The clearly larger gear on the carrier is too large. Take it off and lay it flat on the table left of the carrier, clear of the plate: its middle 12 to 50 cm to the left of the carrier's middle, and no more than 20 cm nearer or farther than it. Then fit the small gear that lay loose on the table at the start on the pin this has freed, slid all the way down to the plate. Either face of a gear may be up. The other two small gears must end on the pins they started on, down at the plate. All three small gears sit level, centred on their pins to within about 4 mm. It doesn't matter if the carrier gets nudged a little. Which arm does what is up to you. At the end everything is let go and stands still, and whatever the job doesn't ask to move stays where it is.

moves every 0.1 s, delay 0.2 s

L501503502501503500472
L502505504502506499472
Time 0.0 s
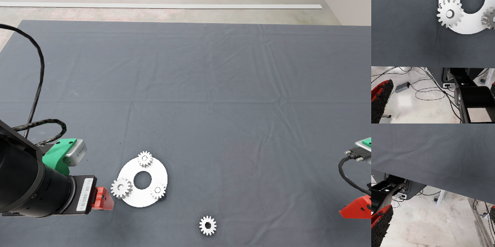C561 R585591257499599487595505530098 L457591257504599490600497502098

L503517512507518498483
L505528520511528497500
L508540522513534497500
L509546524514536497500
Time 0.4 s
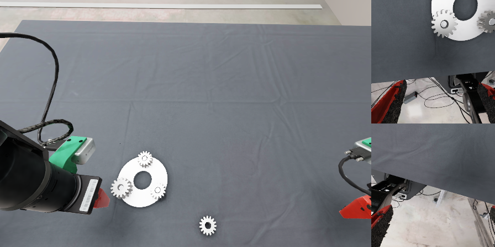C561 R585591257499599487595505530098 L458596261505600498598495482071

L506543515510527498500
L503538509506517500500
L501525504502508500500
L501514501
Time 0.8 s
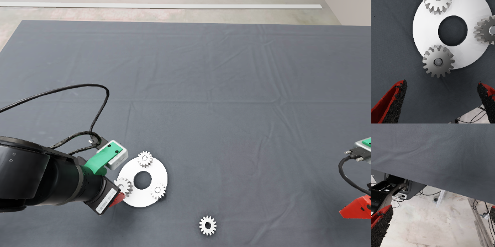C561 R585591257499599487595505530098 L461613270511598514578500438070

L500505502
L500502502
hold
hold
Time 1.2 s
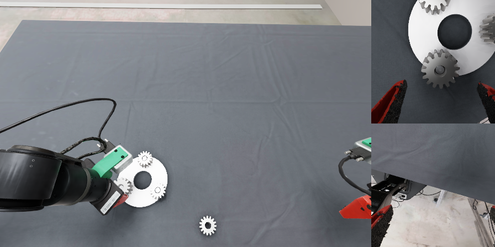C561 R585591257499599487595505530098 L461616270511599513577499437070

L502503503
L504505504
L505514504
L506523505
L504527502
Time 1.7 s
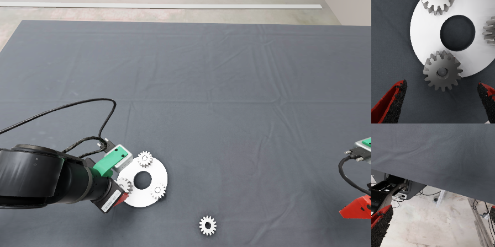C561 R585591257499599487595505530098 L461618271511599513578500437070

L503527500
L502519499
L502511498
L502504500
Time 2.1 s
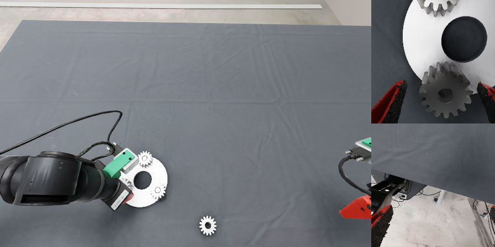C561 R585591257499599487595505530098 L462627272511599513578500437070

L501502501
hold
hold
hold
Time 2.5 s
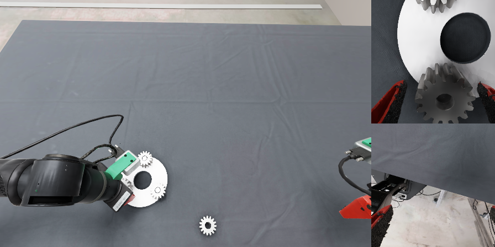C561 R585591257499599487595505530098 L462629272511599513578500437070

L501500500501500500460
L501500500500500500460
L501500499500500500460
L500500500500500500460
L500500500500500500460
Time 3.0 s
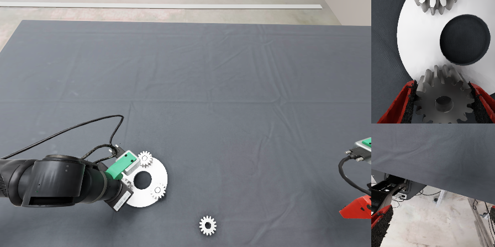C561 R585591257499599487595505530098 L463629272511598514578500437050

L500500500500500500460
L500497500
L500495500
L500486500
L500477501
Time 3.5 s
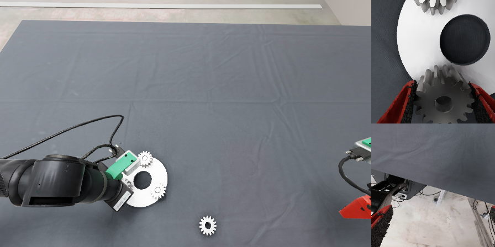C561 R585591257499599487595505530098 L463629272511598513578500437050

L498473501
L496474500
L480482493
L465490486
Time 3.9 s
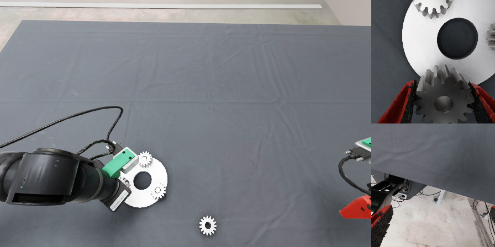C561 R585591257499599487595505530098 L463622271511599512577499437050

L445497476
L436499470
L440503473500496502490
L449506478500496503490
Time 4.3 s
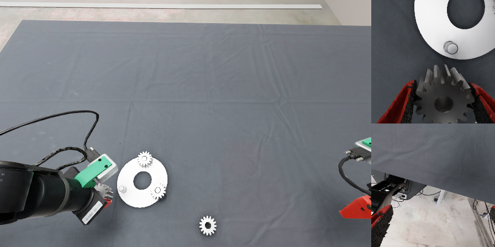C561 R585591257499599487595505530098 L451619264513598513576498435050

L472515488
L486523495
L497526499
L500525500
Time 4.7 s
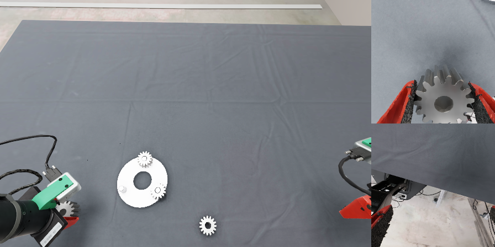C561 R585591257499599487595505530098 L435623257510599513578500437050

L502516500
L502508500
L502502501
hold
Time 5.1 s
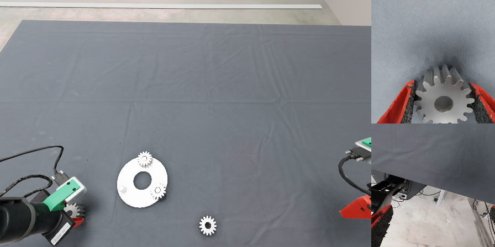C561 R585591257499599487595505530098 L434631257510599512578500438050

hold
hold
L501500501501500499514
L500500501500500499510
L499500500500500500508
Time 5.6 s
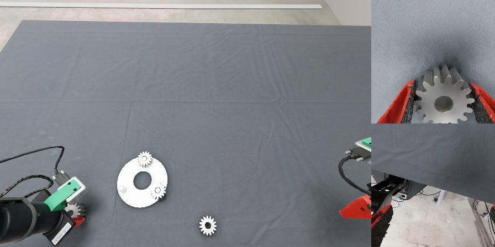C561 R585591257499599487595505530098 L435631257510599513578500437051

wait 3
L499497500
L499495500
L499487500
L499479500
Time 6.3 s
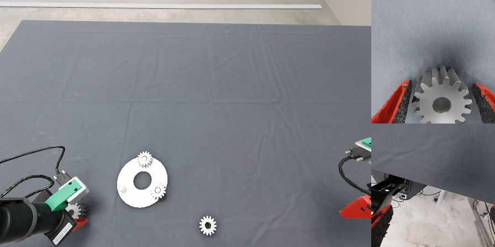C561 R585591257499599487595505530098 L435631257512598514578500437060

L504479500500502500500
L508483500501505500500
L528491498501516499500
L546496496502525498500
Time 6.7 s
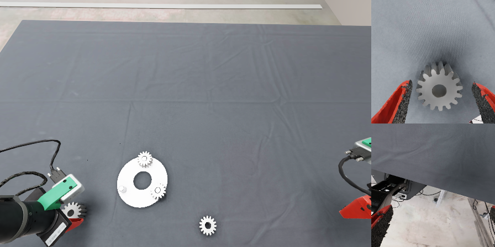C561 R585591257499599487595505530098 L436624257512598513577500436060

L568499495502533495500
L577499494502537494500
L582499492501539493500
L584499491500540493500
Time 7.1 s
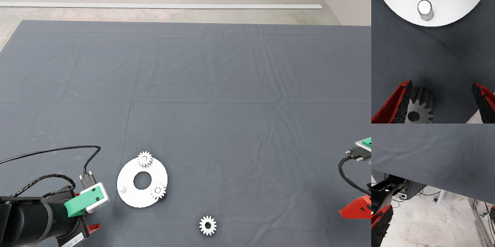C561 R585591257499599487595505530098 L452623256516598511549502413060

L583499492500539494500
L582498494500539494500
L582497493499539494500
L581497493499539494500
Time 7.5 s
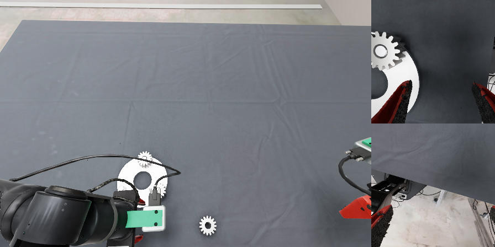C561 R585591257499599487595505530098 L481623252526597499497500400060

L573497493499534495500
L564497493498530496500
L543497495498519497500
L525497498499509498500
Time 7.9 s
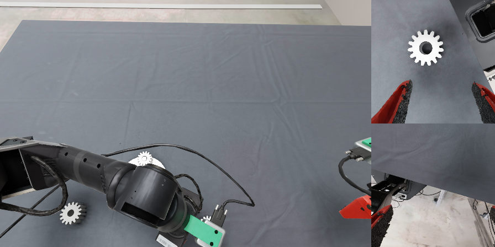C561 R585591257499599487595505530098 L512623249526595481443499418060

L509499499500504499500
L503500500
hold
hold
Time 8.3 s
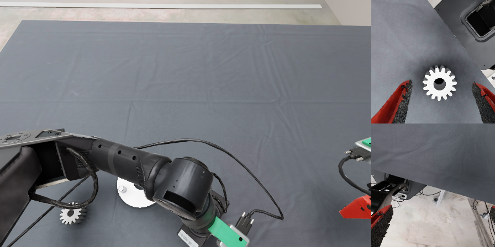C561 R585591257499599487595505530098 L518622249527594478437500422060

L500502500
L500504500
L499512501
L499519500
L499523499
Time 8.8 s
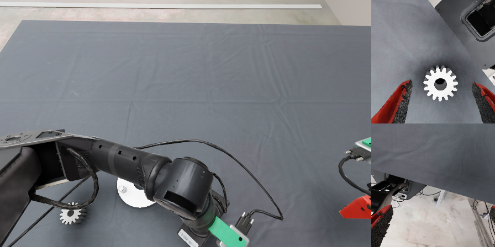C561 R585591257499599487595505530098 L518623249527594479436501423060

L499524499
L499517499
L499510499
L500504500
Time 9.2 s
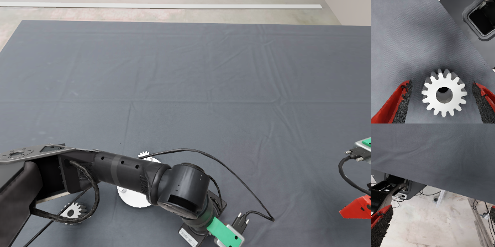C561 R585591257499599487595505530098 L518631249527594479436501423060

hold
hold
hold
L499500500500500500460
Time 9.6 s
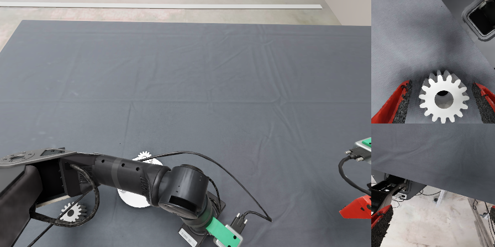C561 R585591257499599487595505530098 L518633249527594478436500423060

L499500500500500500460
L500500500500500500460
L500500500500500500460
L500500500500500500460
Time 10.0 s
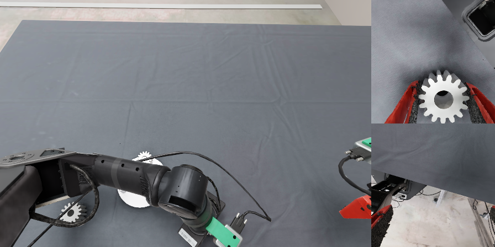C561 R585591257499599487595505530098 L518633249527594478437500423042

L500500500500500500460
L500498500
L500496500
L498487500
L497478502
L484469508
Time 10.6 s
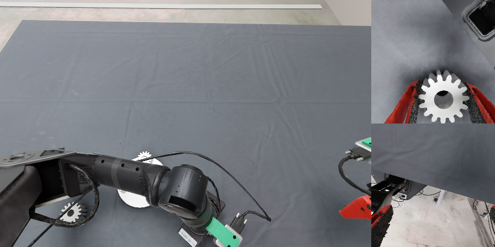C561 R585591257499599487595505530098 L518632249527594478437500422042

L471467514
L451474522
L438483529
L428492531500498502490
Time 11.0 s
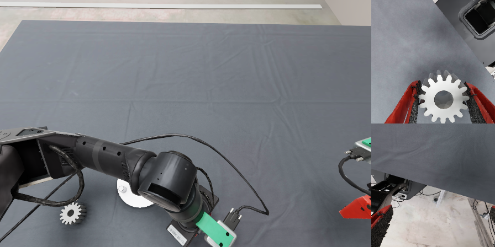C561 R585591257499599487595505530098 L511622252527594477436500423042

L427497532500497502490
L427499531500496502490
L428499531500496501490
L432499529500496501490
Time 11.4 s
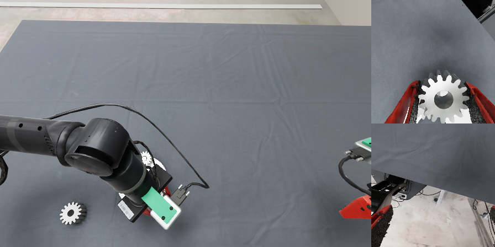C561 R585591257499599487595505530098 L486619262527594477434500425042

L437499527500495502490
L456498519500496502490
L474498513
L491498507
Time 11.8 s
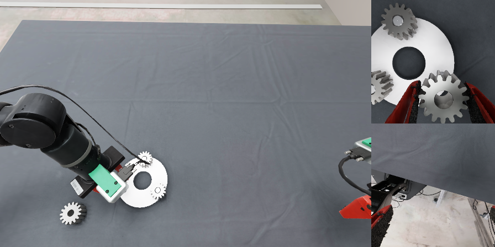C561 R585591257499599487595505530098 L461619273526594478436499423042

L498500505
L502503504
L503506501
L504505499
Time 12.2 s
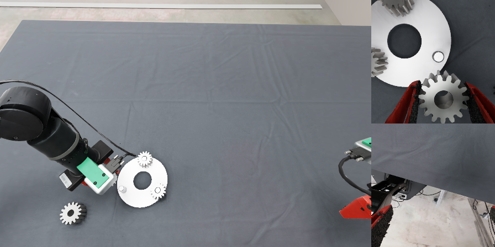C561 R585591257499599487595505530098 L456620275525594478437499422042

L503503499
L503501501
L503500501
L503499501
